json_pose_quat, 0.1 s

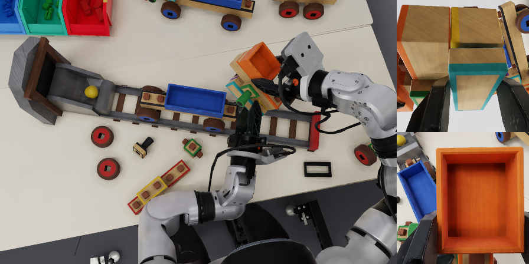R 373 -106 222, 57 61 -55, 65 -74 -14, 52. L 332 -83 139, 94 -34 5, 18 36 -91, 31. Camera 138 62 822, 23 -4 -97, -17 -98 0
{"right": {"position": [0.373, -0.106, 0.222], "rotation": [0.226, -0.834, -0.279, -0.420], "gripper": 0.052}, "left": {"position": [0.332, -0.083, 0.139], "rotation": [0.531, -0.272, 0.632, -0.495], "gripper": 0.031}}

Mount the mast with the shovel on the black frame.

{"right": {"gripper": 0.011}, "left": {"gripper": 0.000}}
